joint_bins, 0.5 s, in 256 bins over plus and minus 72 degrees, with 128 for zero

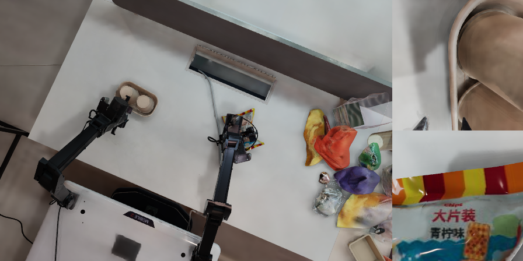R joints 11 139 131 -71 21 152, 523 -265 65, 19 -30 -93, -56 74 -36, 74. L joints -13 107 80 -39 -3 -96, 433 213 71, 35 -4 -93, 93 -8 36, 23. Camera 359 -126 1520, 8 3 -100, 39 -92 0

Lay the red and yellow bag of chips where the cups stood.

128 128 125 131 128 129 255 128 135 127 137 128 128 65
